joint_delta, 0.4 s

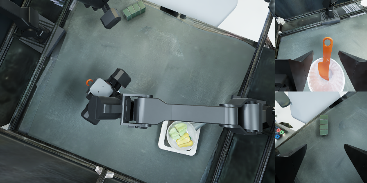R joints 35 80 57 -43 -13 -23, -171 -198 142, -38 27 -89, 63 78 -4, 86. L joints 8 131 117 -32 20 29, 135 -123 166, -11 -73 -67, -96 26 -12, 57. Camera 136 25 774, -8 -3 -100, -37 93 0

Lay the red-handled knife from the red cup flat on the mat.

R500500500500500500501 L497511508506497497494
